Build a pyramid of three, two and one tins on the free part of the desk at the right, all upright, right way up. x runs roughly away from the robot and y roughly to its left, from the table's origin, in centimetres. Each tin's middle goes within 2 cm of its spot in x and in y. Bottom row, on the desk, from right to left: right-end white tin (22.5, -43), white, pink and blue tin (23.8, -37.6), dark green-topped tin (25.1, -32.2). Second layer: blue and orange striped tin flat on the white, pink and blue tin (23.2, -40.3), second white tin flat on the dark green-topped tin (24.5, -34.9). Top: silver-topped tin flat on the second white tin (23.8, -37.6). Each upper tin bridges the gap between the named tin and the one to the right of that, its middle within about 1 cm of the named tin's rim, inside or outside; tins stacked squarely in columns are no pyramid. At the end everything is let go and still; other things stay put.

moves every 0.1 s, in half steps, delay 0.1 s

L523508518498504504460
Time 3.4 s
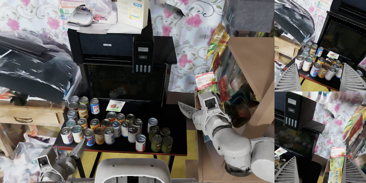C543 R558653407497535593595471514119e625645281 L434699381499536593593466514119e448661225

L547516534497508507460
L540510529498508506461e440542521
L539510531498508506485e433544527
L554516537497512507494
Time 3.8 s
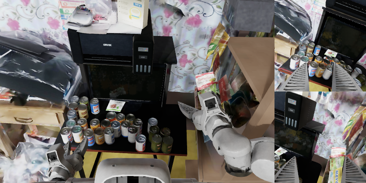C543 R558653407497535593595471514119e625645281 L441701386501538593595470511062e443667229

L562516545499512508500
L534508529500506506500
L534508529500508506500
L548516537497510507500e474554559
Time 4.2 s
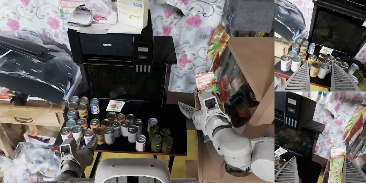C543 R558653407497535593595471514119e625645281 L450704393505539592596474505059e437677237

L555518544496510509500e474562574
L533506531500506506500
L533506531500506506500
L545516538497508507500
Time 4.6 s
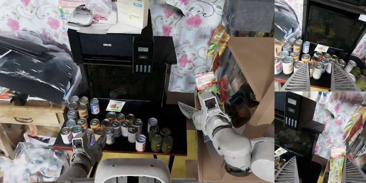C543 R558653407497535593595471514119e625645281 L459707399509542590598478501059e433687248

L555518546499510508500
L531508530500506506500
L531508530500506506500
L545516538497506507500
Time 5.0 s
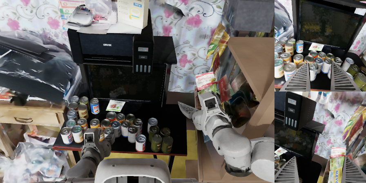C543 R558653407497535593595471514119e625645281 L468710407512544589598483495059e433694261

L553518545497508507500
L528508531500504504500
L528508531500502506500
L545516538497504507500
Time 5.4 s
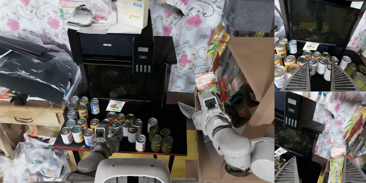C543 R558653407497535593595471514119e625645281 L476713412514546588599486491059e435698271

L555516546496506505500
L530508532
L530508532498502504500
L543518537497502507500
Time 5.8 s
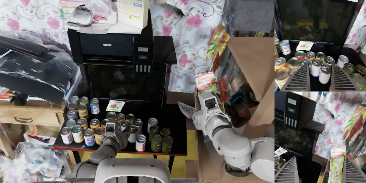C543 R558653407497535593595471514119e625645281 L485716419515548586599489489059e439701282

L554518543497504507500
L531508530
L531510530497502503500
L545520538496502505500
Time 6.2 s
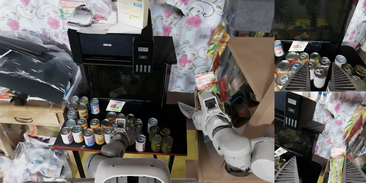C543 R558653407497535593595471514119e625645281 L493720425516551585599492486059e443703292

L555518544496502505500
L533506531
L533506531498500504500
L545518538496500505500
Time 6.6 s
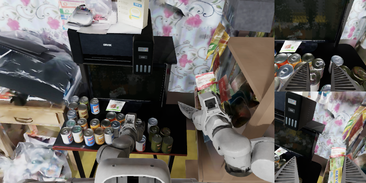C543 R558653407497535593595471514119e625645281 L502724432515554583599495485059e449702301

L557516545497502503500e521488569
L535504531e504492549
L530506532498502504500
L540516534496502505500
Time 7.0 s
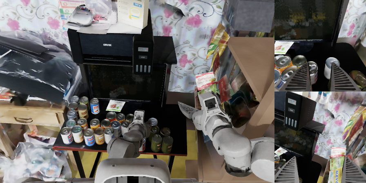C543 R558653407497535593595471514119e625645281 L510728439514557581599497485059e453700312

L547510534
L538504528499500502500
L525502519e497488540
L519498516499502502500e490490539
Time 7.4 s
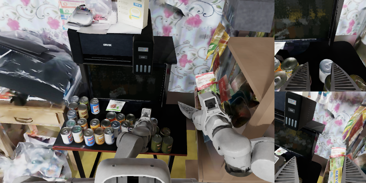C543 R558653407497535593595471514119e625645281 L518731443514559579599498484059e457698318

L507502520
L513504516
L514502512498500499500
L513500510e493490527
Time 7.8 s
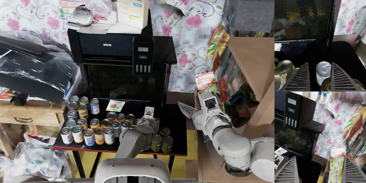C543 R558653407497535593595471514119e625645281 L521732447514560579599499483059e456696324

L510500508e486492529
L501500513
L504502510501500503500
L510502508
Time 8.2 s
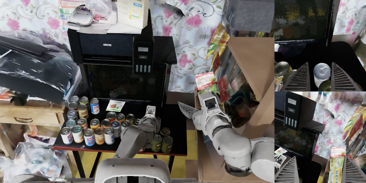C543 R558653407497535593595471514119e625645281 L522732448514561578599499483059e455695327

L509498506
L505496504e491494516
L502496501e490496515
L493498506
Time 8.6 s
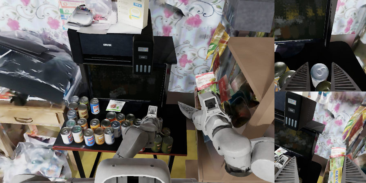C543 R558653407497535593595471514119e625645281 L524733448514561578599499483059e455695329

L498496504
L502496501
hold
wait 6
L502514501
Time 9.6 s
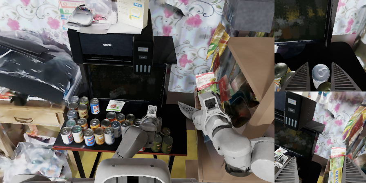C543 R558653407497535593595471514119e625645281 L523732448514560578599499483059e454694330

L504528500
L503540499
L499544497
L497534497e485498509
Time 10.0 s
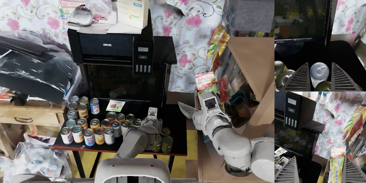C543 R558653407497535593595471514119e625645281 L524737449514560579599499483059e453694330

L497520497e486496514
L492508503
L495504502
L498504499497500501494
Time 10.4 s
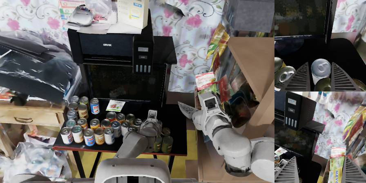C543 R558653407497535593595471514119e625645281 L524740449514560579599499483059e451694331

L498504499497500501494
L498504499499500502488
L498502499500500500488
L498502499500500500494
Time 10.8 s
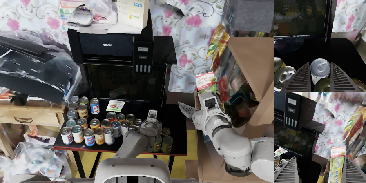C543 R558653407497535593595471514119e625645281 L524740449514561578599500483053e451694331

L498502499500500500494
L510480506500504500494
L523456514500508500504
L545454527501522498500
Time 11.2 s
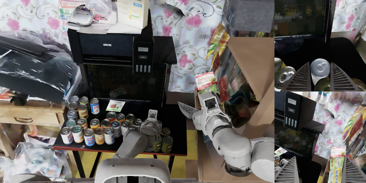C543 R558653407497535593595471514119e625645281 L525739449514561578598500481053e451693333

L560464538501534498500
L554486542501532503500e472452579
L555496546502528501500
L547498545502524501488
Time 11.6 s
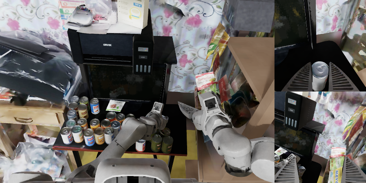C543 R558653407497535593595471514119e625645281 L536735455531562572592499461045e448686345

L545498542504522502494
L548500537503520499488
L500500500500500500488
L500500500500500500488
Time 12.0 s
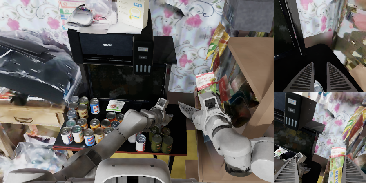C543 R558653407497535593595471514119e625645281 L543736462539561569587500450024e448678355

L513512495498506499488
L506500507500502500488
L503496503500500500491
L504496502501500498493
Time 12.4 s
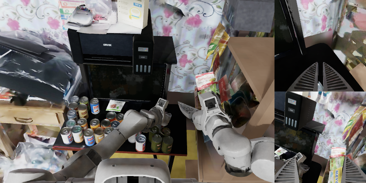C543 R558653407497535593595471514119e625645281 L544738461541562567586499449006e448678355

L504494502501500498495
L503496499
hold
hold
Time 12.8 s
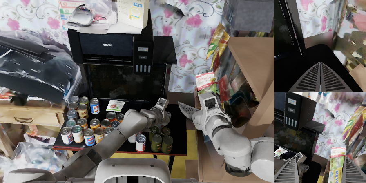C543 R558653407497535593595471514119e625645281 L544737461541561567586499449000e448678355

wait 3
L490482494501502503540
L480464485501502503540
L467474480502502501540
L466492477502502501525
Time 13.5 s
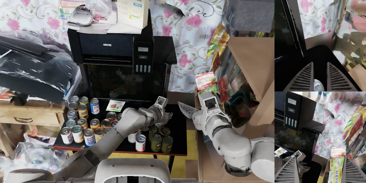C543 R558653407497535593595471514119e625645281 L542732459542561567585499448040e445679354

L468502478500502500514
L478502485500502500505
L484504487
L487502488
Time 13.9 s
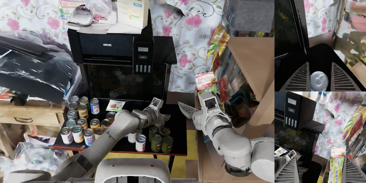C543 R558653407497535593595471514119e625645281 L537732455543561567584500447059e439683350

L487502490
L489502491
L490502492
L490502494
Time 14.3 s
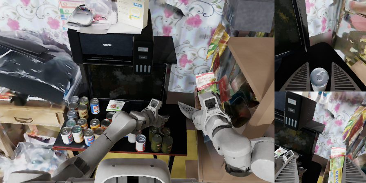C543 R558653407497535593595471514119e625645281 L535731453543561567584500446059e437684349

L490502494
L490502494
L493502497
L496502500
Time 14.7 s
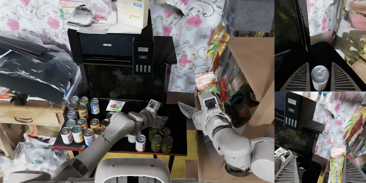C543 R558653407497535593595471514119e625645281 L533732453543561567584500446059e436684348

hold
hold
L500516500
L501534498500498500500
L502542496
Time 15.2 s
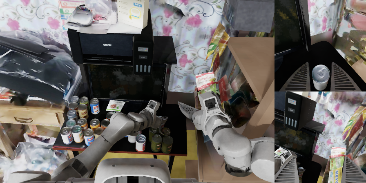C543 R558653407497535593595471514119e625645281 L533733453543561567585499447059e436685347

L501542498
L500528500
L498516499
L500506500
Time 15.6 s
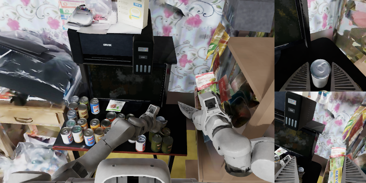C543 R558653407497535593595471514119e625645281 L533740452542561567585499447059e436686346

L500504500
L500502500502500501494
L500502500502500501494
L501502498502500501488
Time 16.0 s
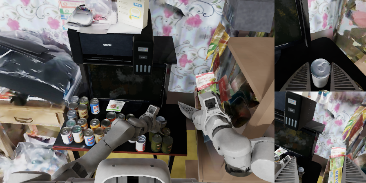C543 R558653407497535593595471514119e625645281 L533740452542560568585499447054e436686346

L501502498500500500488
L500502500500500500494
L500500500500500500494
L509480506499502502494
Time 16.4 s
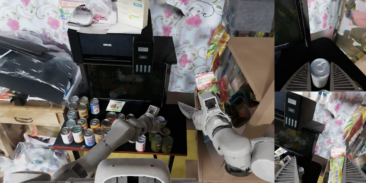C543 R558653407497535593595471514119e625645281 L533740452542560568585499447054e436686346

L517460511499502502504
L540458529501508498500
L557468545502512496500
L547476539503510499500
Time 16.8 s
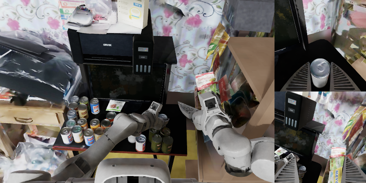C543 R558653407497535593595471514119e625645281 L539737456545562564582499443054e439681352

L542482541503506499500
L543494537503506499500
L544492535503506499500
L537492530501506498500
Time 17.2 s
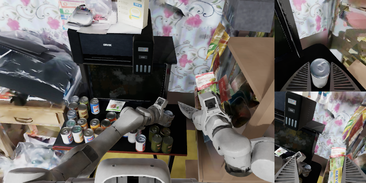C543 R558653407497535593595471514119e625645281 L545737461548562563580500440054e445674358

L527490524
L522490520
L522492515503502499500
L523490514
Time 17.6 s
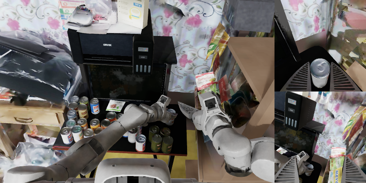C543 R558653407497535593595471514119e625645281 L549738465549562562579499438054e450669362

L519490512503504499500
L517490511
L513490512
L515490510
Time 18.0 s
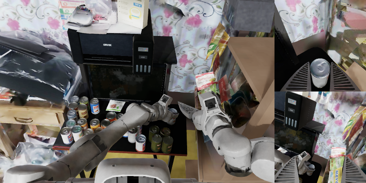C543 R558653407497535593595471514119e625645281 L552739467550562561577500437054e453666363

L516490509
L512490507
L509490506
L507490503
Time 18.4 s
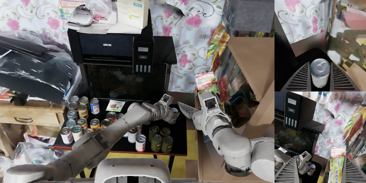C543 R558653407497535593595471514119e625645281 L553739468550561561577500437054e455664364

L507488503
L507490503
L507490503
L504492502
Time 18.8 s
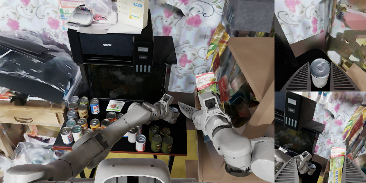C543 R558653407497535593595471514119e625645281 L553738468550561561577500437054e455664364

L502496501
hold
hold
hold
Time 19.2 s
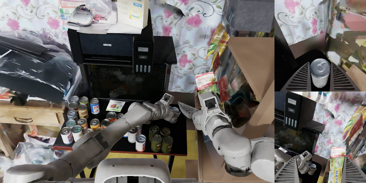C543 R558653407497535593595471514119e625645281 L554738468551561561577500436054e456664364

hold
L499506502
L499512502
L504510500
L504506500
L504502500501502498514
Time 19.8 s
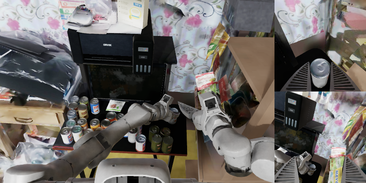C543 R558653407497535593595471514119e625645281 L553740469550561561577500437054e456663364

L504500500500502500507
hold
hold
hold
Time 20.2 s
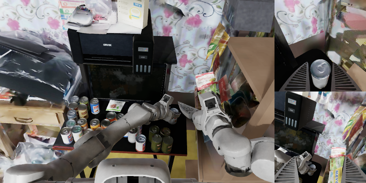C543 R558653407497535593595471514119e625645281 L554740469551561561577500436061e456663364

hold
L493472491503502497500
L486444486504502495500
L452466480501510498500
L433492475497520501500
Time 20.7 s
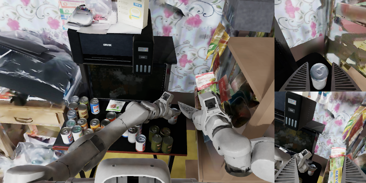C543 R558653407497535593595471514119e625645281 L553732467554558561575500434061e449667363

L428506479497518503500
L430506482497518503500
L429504478496524505500
L431500485498520506500
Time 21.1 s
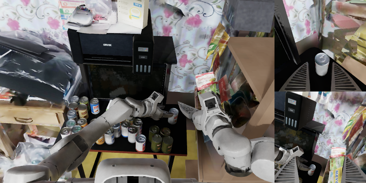C543 R558653407497535593595471514119e625645281 L539733461563561548561499421061e433666364

L431496489500520504500
L430498482498524506500
L432496492500518506500
L431494494500518506500
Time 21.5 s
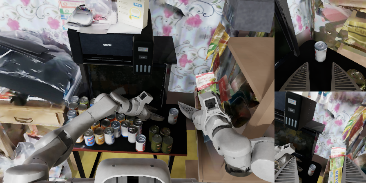C543 R558653407497535593595471514119e625645281 L528733457567564538550499413061e423662365

L430498482497524507500
L433494494500518506500
L441492497501516507500
L448498490500516506500
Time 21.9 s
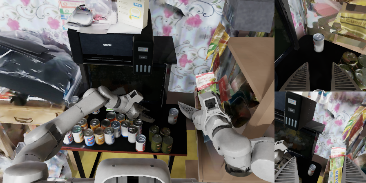C543 R558653407497535593595471514119e625645281 L516732454569567526536499407061e417655366

L452496496500514506500
L460496497500510504500
L474494500501506503500
L477498497501506503500
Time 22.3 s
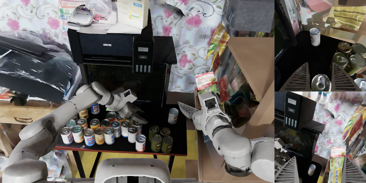C543 R558653407497535593595471514119e625645281 L508732452569570519527500404061e415651367

L479498498501506503500
L478498500499506502500
L483498500
L489498500501504503500
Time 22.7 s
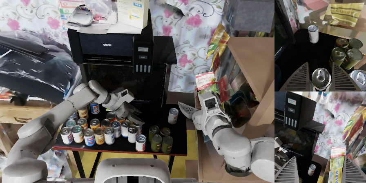C543 R558653407497535593595471514119e625645281 L504732451568571516523500403061e414650367

L490498498
L489496500502504501500
L487498499
L489500500
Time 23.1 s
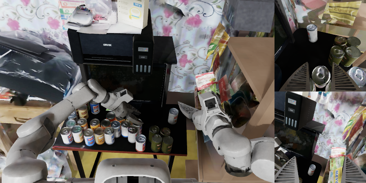C543 R558653407497535593595471514119e625645281 L503732451568572514520500402061e414649367

L493500501
hold
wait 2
L500510500
L501520498
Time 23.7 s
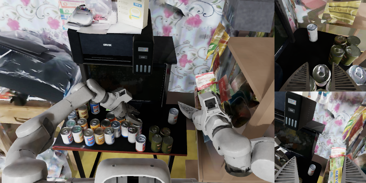C543 R558653407497535593595471514119e625645281 L502732451568572514520501402061e413649367

L503524497
L503516497
L503512499
L503514499
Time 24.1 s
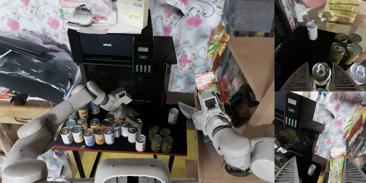C543 R558653407497535593595471514119e625645281 L502735451568572514520501402061e414650367

L503514499
L503514497
L503514497
L503514499
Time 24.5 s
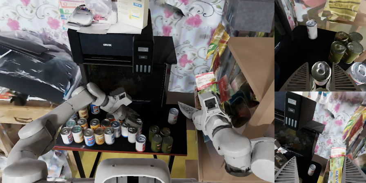C543 R558653407497535593595471514119e625645281 L502737450568572514520501402061e415651367

L503508499
L503504499
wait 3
L503502499499502502494
L503502499499502502494
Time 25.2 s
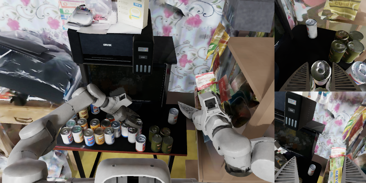C543 R558653407497535593595471514119e625645281 L502739450568572514520501402057e415651367

L500498500500500500488
L499498502500500500488
L497500501500500500488
L499498502500500500494
